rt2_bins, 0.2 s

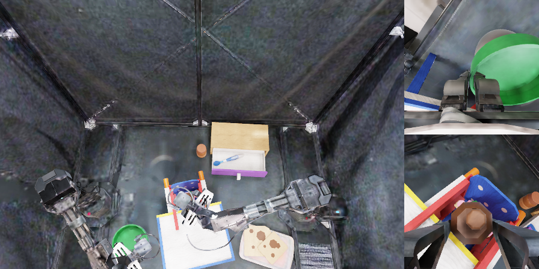R -18 34 216, 48 45 -75, 82 -54 20, 50. L -220 219 132, 25 -22 -94, 71 70 3, 5. Camera -231 -23 1260, 43 1 -90, 2 -100 0

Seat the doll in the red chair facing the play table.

0 131 128 126 126 138 127 220 128 128 128 128 128 128 255
